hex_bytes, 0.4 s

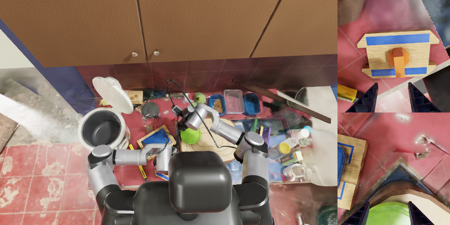R 69 1194 459, -27 93 26, 69 0 73, 50. L -32 1218 195, 1 100 1, 88 0 -48, 40. Camera 1307, -1 91 41, 100 1 0

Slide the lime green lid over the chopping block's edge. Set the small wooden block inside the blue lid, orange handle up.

80080080080080080084F83F85485E8098007AC9C9
